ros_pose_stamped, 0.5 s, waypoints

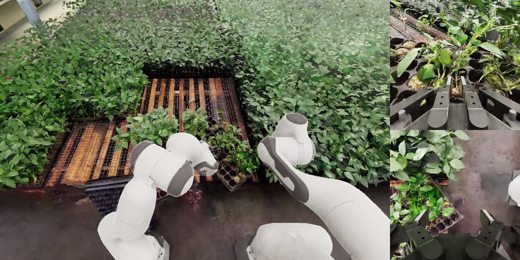R 334 -305 299, 0 -1 -100, -100 1 0, 85. L 546 -95 87, 56 -67 -49, -72 -69 11, 14. Camera -93 62 1107, 62 -1 -79, -1 -100 1
right_pose: {position: {x: 0.3339, y: -0.3045, z: 0.2992}, orientation: {x: 0.705, y: -0.709, z: 0.004, w: 0.001}}
right_gripper: {position: 0.0849}
left_pose: {position: {x: 0.5463, y: -0.0954, z: 0.0873}, orientation: {x: 0.804, y: -0.314, z: 0.443, w: 0.241}}
left_gripper: {position: 0.0138}

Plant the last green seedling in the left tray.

left_pose: {position: {x: 0.5778, y: -0.1327, z: 0.0715}, orientation: {x: 0.805, y: -0.316, z: 0.441, w: 0.241}}
left_gripper: {position: 0.0144}
